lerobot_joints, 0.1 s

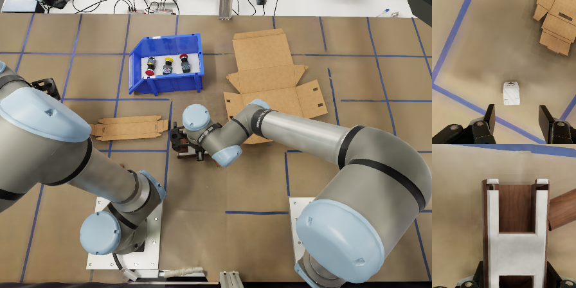R joints 133 -67 111 -135 -90 -52, 305 105 41, 0 1 -100, 100 9 0, 62. L joints -41 -100 -117 -53 90 111, 416 656 99, -1 0 -100, -88 -48 1, 50. Camera 28 52 959, 31 -1 -95, 0 -100 1
{"right_j1.pos": 133.1, "right_j2.pos": -67.3, "right_j3.pos": 111.2, "right_j4.pos": -134.8, "right_j5.pos": -89.9, "right_j6.pos": -51.5, "right_grip.pos": 71, "left_j1.pos": -40.6, "left_j2.pos": -99.7, "left_j3.pos": -116.7, "left_j4.pos": -53.0, "left_j5.pos": 90.2, "left_j6.pos": 110.8, "left_grip.pos": 58}

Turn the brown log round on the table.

{"right_j1.pos": 133.1, "right_j2.pos": -67.3, "right_j3.pos": 111.2, "right_j4.pos": -134.8, "right_j5.pos": -89.9, "right_j6.pos": -51.5, "right_grip.pos": 91, "left_j1.pos": -40.6, "left_j2.pos": -99.7, "left_j3.pos": -116.7, "left_j4.pos": -53.0, "left_j5.pos": 90.2, "left_j6.pos": 110.8, "left_grip.pos": 58}
